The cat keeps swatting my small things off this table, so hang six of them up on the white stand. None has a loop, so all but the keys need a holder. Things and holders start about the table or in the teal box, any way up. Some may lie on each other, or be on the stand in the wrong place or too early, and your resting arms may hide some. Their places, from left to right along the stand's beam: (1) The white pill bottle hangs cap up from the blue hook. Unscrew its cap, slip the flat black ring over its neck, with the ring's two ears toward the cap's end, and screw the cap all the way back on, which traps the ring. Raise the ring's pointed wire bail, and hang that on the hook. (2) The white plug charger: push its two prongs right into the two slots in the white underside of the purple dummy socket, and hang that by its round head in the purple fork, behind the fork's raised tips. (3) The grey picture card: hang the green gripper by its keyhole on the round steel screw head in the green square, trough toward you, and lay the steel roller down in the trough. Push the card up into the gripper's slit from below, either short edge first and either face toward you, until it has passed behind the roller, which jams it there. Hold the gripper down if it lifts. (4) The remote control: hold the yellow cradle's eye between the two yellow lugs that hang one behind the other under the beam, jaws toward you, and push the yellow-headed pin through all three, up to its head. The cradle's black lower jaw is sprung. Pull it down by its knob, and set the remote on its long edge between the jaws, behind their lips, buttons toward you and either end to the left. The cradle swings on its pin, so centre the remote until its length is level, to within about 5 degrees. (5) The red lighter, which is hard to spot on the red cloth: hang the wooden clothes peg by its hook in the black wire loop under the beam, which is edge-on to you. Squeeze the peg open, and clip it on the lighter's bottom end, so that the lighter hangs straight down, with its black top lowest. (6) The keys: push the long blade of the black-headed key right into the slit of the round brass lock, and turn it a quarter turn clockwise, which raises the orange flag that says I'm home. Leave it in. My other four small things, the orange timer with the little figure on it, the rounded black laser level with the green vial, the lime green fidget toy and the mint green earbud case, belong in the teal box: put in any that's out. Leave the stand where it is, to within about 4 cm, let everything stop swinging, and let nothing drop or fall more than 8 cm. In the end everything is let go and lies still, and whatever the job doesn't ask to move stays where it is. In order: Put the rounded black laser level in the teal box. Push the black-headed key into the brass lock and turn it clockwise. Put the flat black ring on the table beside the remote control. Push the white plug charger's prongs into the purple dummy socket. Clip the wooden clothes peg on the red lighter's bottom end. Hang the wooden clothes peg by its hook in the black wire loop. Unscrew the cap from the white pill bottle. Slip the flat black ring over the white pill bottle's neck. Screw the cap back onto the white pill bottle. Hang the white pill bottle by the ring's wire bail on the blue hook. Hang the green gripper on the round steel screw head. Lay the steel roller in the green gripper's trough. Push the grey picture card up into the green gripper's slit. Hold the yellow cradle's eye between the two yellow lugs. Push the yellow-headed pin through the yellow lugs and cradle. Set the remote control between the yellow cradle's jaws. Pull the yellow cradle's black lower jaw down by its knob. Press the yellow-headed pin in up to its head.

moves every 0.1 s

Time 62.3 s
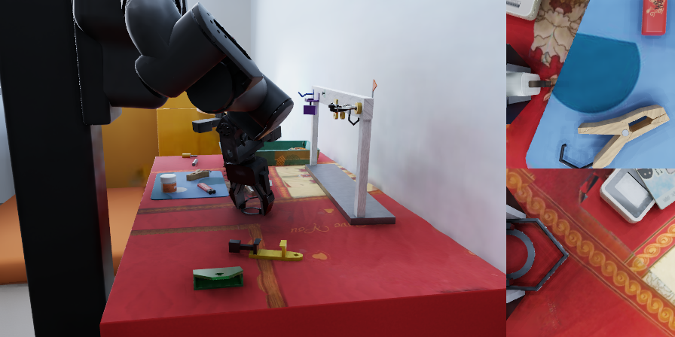C514 R500584485512598517581500442066e474499406 L485581559500600500446500584021e436503624

R507500502486500510490e520526538
R506501502486501510490
R506501502486500510490
R504502502492500506490
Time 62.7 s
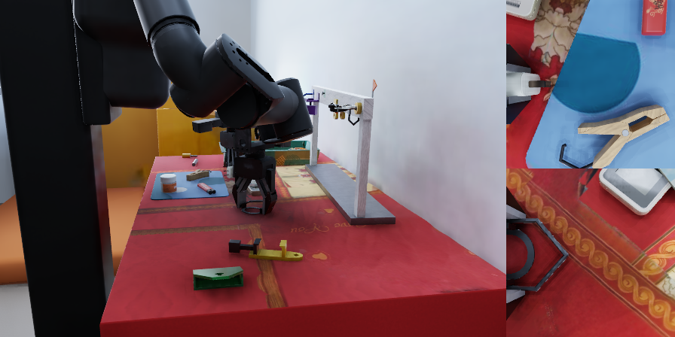C514 R500584485498600497581500442066e482507420 L485581559500600500446500584021e436503624

R506501501e513496505
R503500499e508494498
R502500499
hold
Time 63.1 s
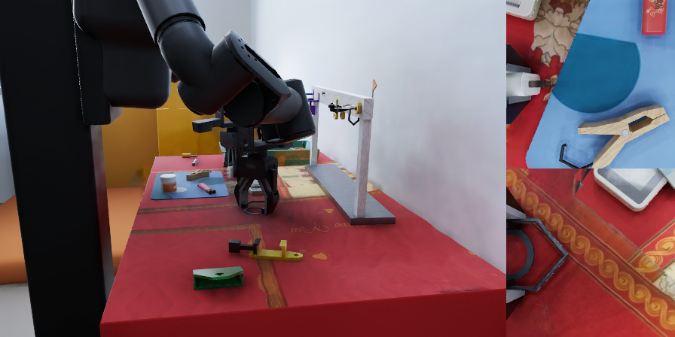C514 R501584485497600496581500442066e485506421 L485581559500600500446500584021e436503624

hold
hold
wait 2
R501500500500500500514
R501500500500500500514
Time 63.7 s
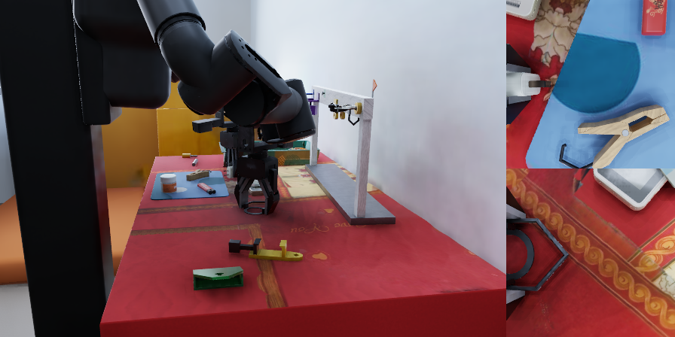C514 R501584485497600496581500442071e485506421 L485581559500600500446500584021e436503624

R501500500500500500512
hold
hold
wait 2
R500486500 L500485500
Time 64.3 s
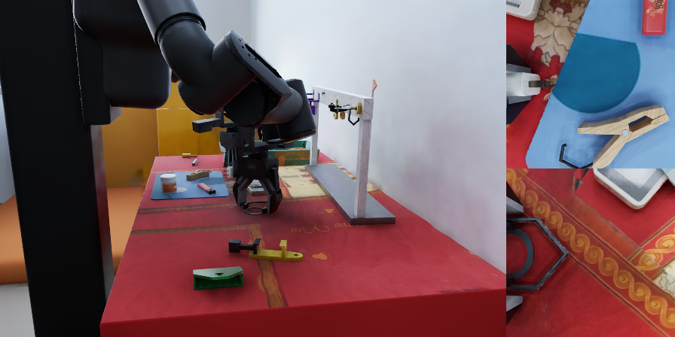C514 R501583485497600496581500442079e485505421 L485580559500600500445500584021e435502624

R500473500 L500469500
R503466508505499497500 L509466500493495499490
R503464516510499494500e509480482 L516471500488490498490
R502466522513499492500e504481480 L518481503488488498490
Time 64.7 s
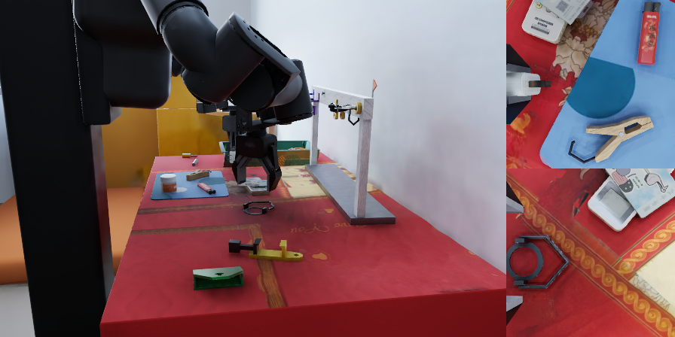C514 R502570489502600505581501442079e487501416 L488569558501599488438510578021e434497629

R503470522514498490500 L517489501487488499490
R500481516510498494500 L511495502492492499490
R499482516510499495500 L511497504492492499490
R502478522514499492500 L513496501488489500490
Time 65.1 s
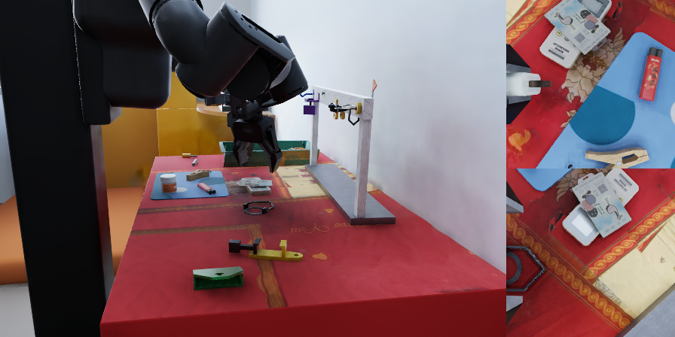C514 R503561497513597523583502444079e485498411 L493566557505596472428523566021e432493632

R500484515509499495500 L511498505493492500490
R501485516509499495492e495496492 L511497503493492499490
R505480524514499492492e492495490 L514495501488489499490
R505477526516498491494 L516496504487487499490
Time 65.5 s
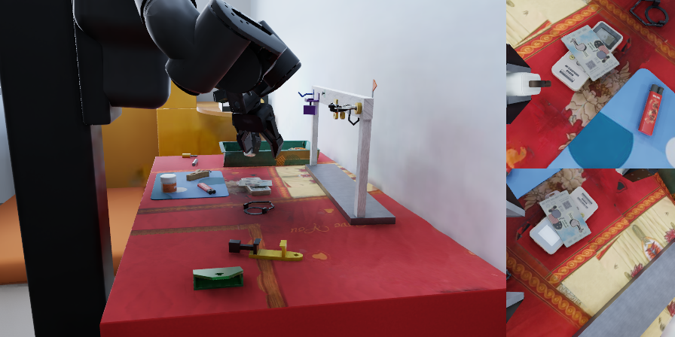C514 R506553506523589540584502446072e482497408 L499564557511590458420533550021e430490634

R506478526516498491500 L516496504487487499490
R508480526516498491500 L516495502486487500490
R508482526516498492500 L517495503486487500490
R509484526516499492494 L517496504487488499490
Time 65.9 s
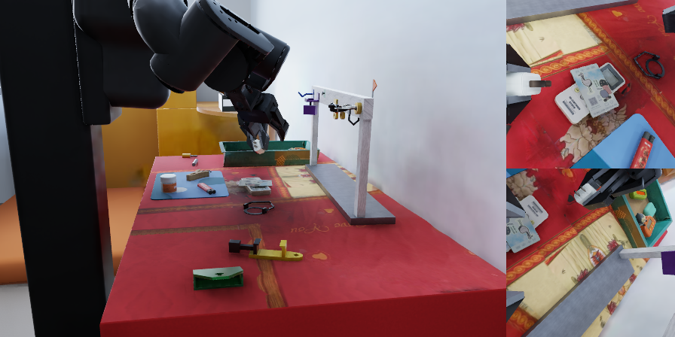C514 R512544518534572560586502449070e478496405 L506562557521579443413542526021e428488634

R509485527516499492494 L516496503487488499490
R510488527515498492495 L516496503486487500490
R512489527515498492500 L516496502486487500490
R514491527516498492495 L516496502486487499490
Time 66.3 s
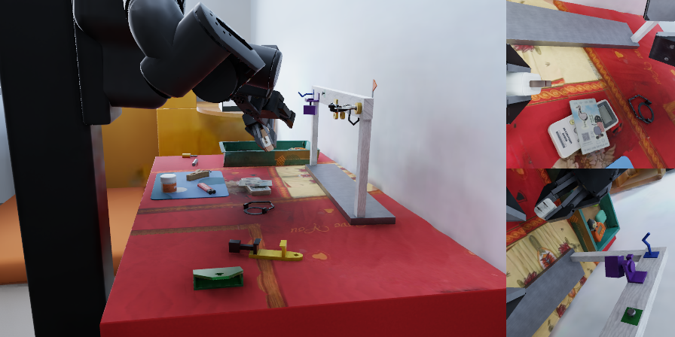C514 R518537530541551576588502452064e475499406 L512559558534566433411546500021e426489634

R516493527516499492495 L516495501486487499490
R508499515508500497500e492514510 L509498501492493500490
R509500516508499497500e493515513 L509497501492493500490
R519494523513499493500 L514494501488489499490
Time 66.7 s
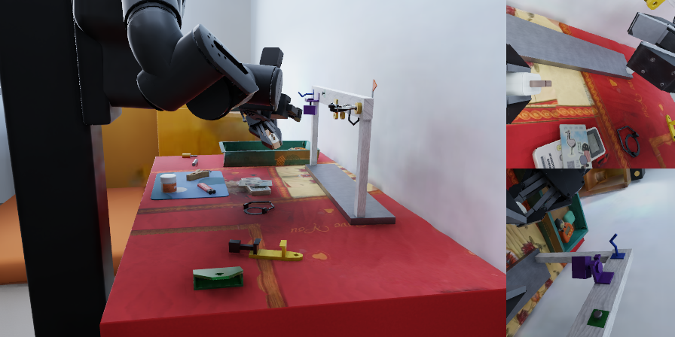C514 R524534538543533584589501454061e472505411 L517557558544555429413545480021e424492632

R513499516509500496500 L510498501492493499490
R512501516509500496500 L509498501492493500490
R519498523513499493500 L514495501488490499490
R514502517509499495500 L510497501491492499490
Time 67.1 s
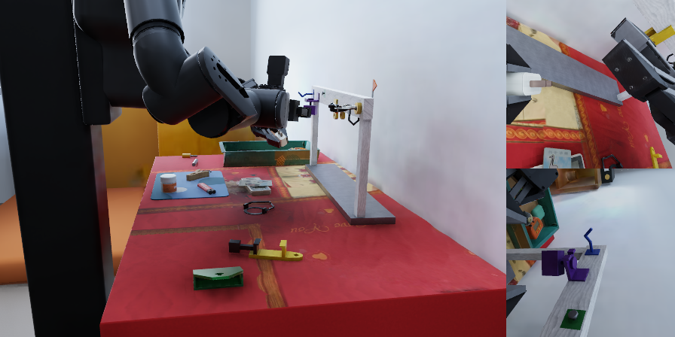C514 R531533546544515588589501455061e472511419 L522556558553544428417542464021e422496629

R516501517509499495495 L510498502492492500490
R522496523513499493495 L514495502488490499490
R517500518509500495500 L510497501491492499490
R508502506503501498500 L511497501491491500490
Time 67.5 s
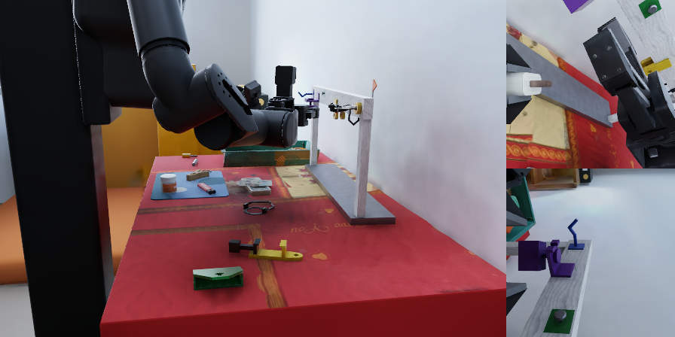C514 R537533553544500590590500456056e473516429 L526554558562534430422536448021e421501625

R502500501 L516494501487489499490
L516494501485488499490
L516495502485487499490
L517495502486487499490
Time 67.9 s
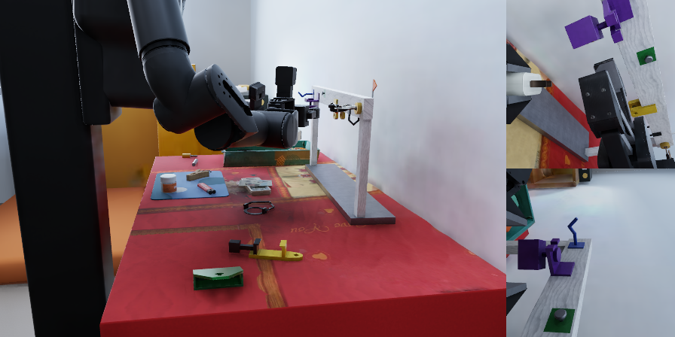C514 R537533553544500590590500456056e473516430 L533552559575519436434524429021e419507618

L516495502486487499490
L515494502486488499490
L513496501488490500490
L511496502491492499490
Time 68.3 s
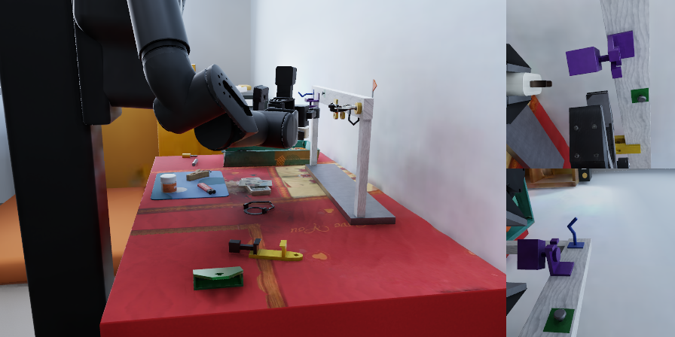C514 R537532553544500590590500456056e473516430 L538550559584507447446511416021e419513610

L506497502495496499490
L506498502496496500490
L507497502495495499490
L507497501495495499490
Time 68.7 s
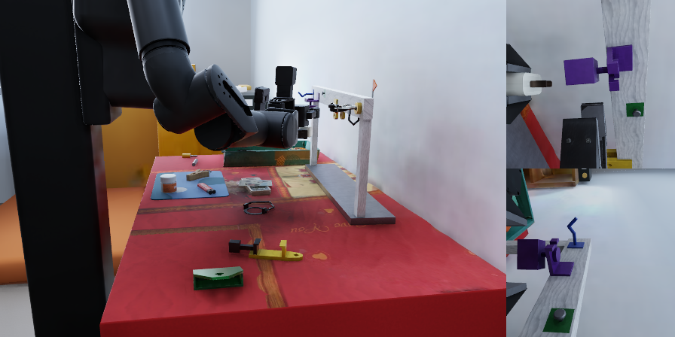C514 R537532553544500590590500456056e473516430 L540549559587503452452505413021e419515606

L507497501495495499490
L508496501494495499490
L506497502495496500490
L504497502
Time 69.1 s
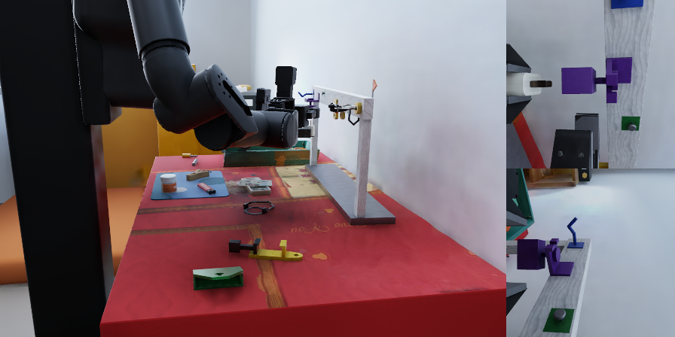C514 R537532553544500590590500456056e473516430 L542549560590500457457499410021e419517603

L502498501
L501498500
L501498501
L501498501
L501498501
L501498500
L501498500
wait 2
R504500508499499501500
R506500514
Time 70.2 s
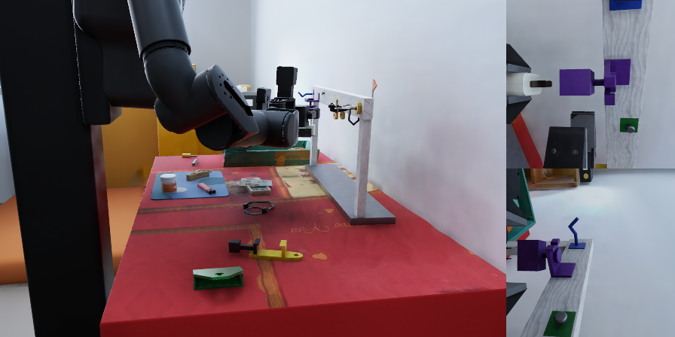C514 R538533555544501590590500456056e474517431 L543548560590500457457499410021e419517603

R508498515
R506500513
R505500510500499500500
R503500505
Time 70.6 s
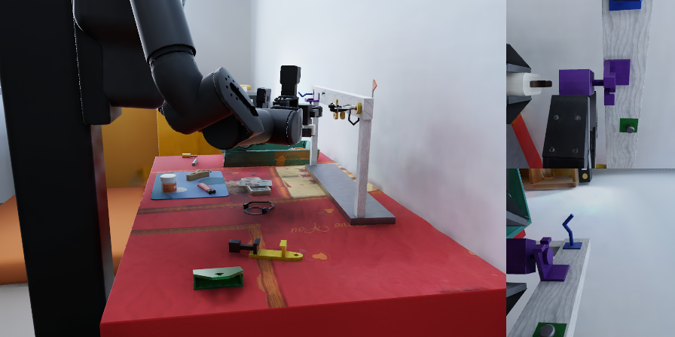C514 R540532560543501590590500457056e476517435 L543548560590500457457499410021e419517603

R503500504
R503500506
R503500507
R503500506
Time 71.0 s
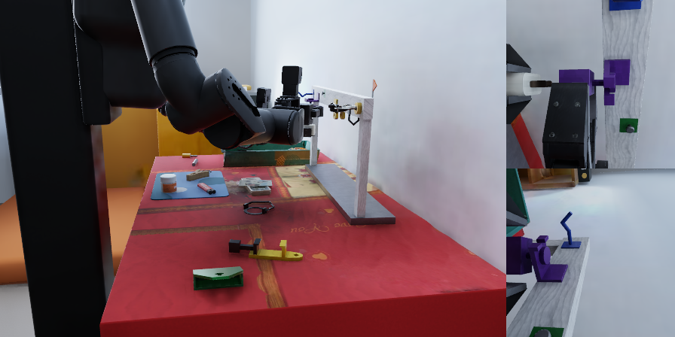C514 R541532562543500590590501457056e477518438 L543548560590500457457499410021e419517603

R503500506
R503500505
R502500503499499499460
R501500501499499499460
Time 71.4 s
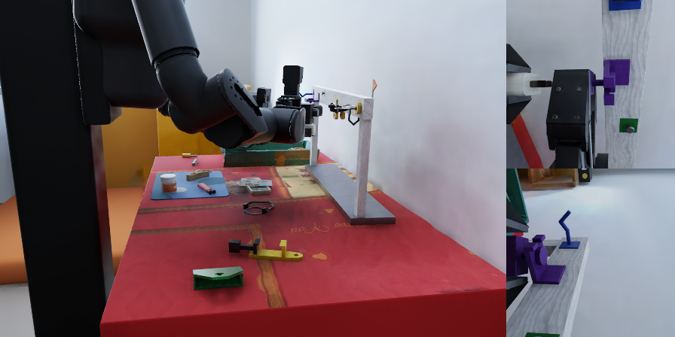C514 R542532563543500590590500457040e477518439 L543548560590500457457499410021e419517603

R501500500500500500460
R500501500500500500465
R500501500500500500465
R500501500500500500465
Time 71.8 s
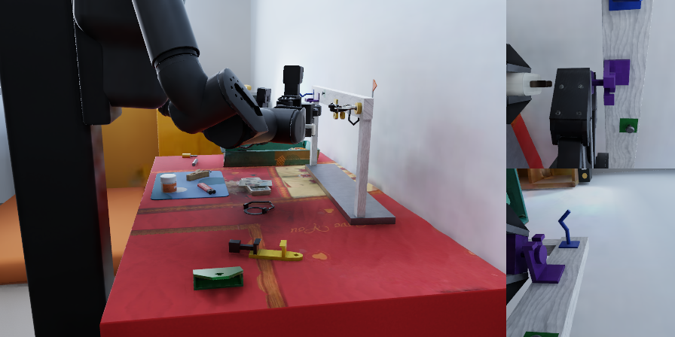C514 R542532563543500590590500457036e478518439 L543548560590500457457499410021e419517603

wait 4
L500497500502500501490
L500493501
L499492501502500501490
L499495500
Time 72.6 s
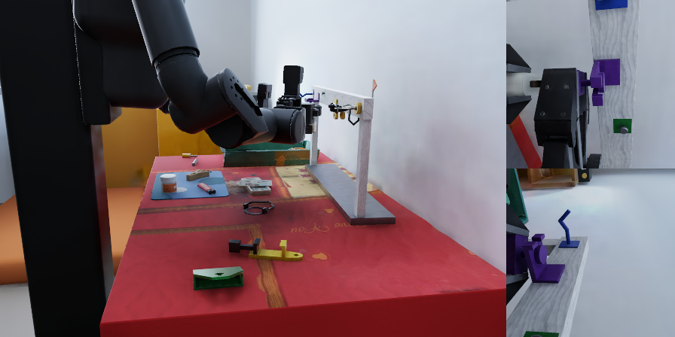C514 R542532563543500590590500457036e478518439 L543546560590502457457501410021e418516605

L499494500
L499495501
L499495501
L499494500
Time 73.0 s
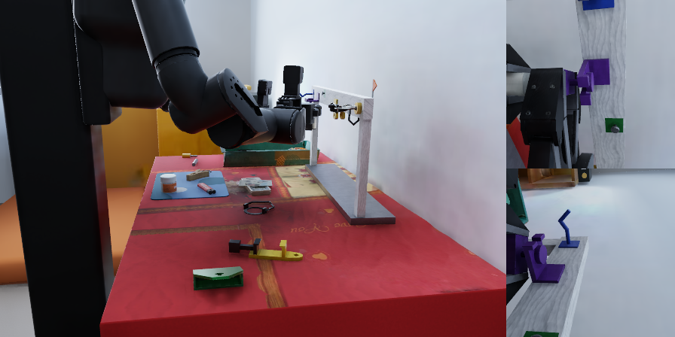C514 R542532563543500590590500457036e478518439 L543543560590503457457501410021e417515606

L499494500
L499492500
L500490500
L500488500
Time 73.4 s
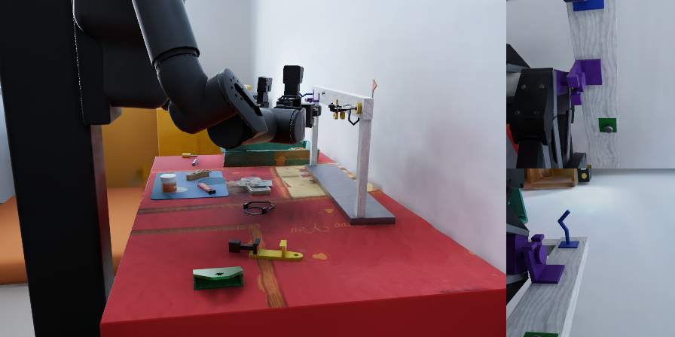C514 R542532563543500590590500457036e478518439 L543541560590503457457501410021e417514608

L499492500
L500492500
L500492500
L500492500
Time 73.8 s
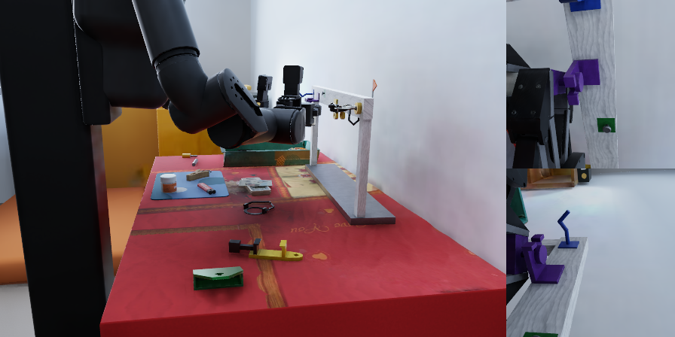C514 R542532563543500590590500457036e478518439 L543541560590504457457501410021e416514608

L501495500
L501498500
L501500500
L501499500
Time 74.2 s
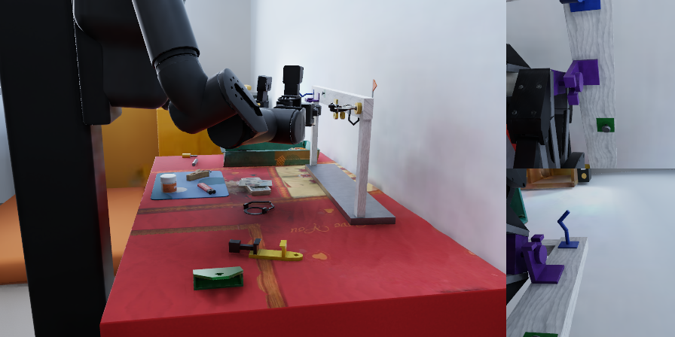C514 R542532563543500590590500457036e478518439 L543541560590503457457501410021e417514608

hold
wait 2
R500500500499500500517 L500499500500500500517
R500500500499500500517 L500499500500500500517
R500500500500500500515 L500499500500500500514
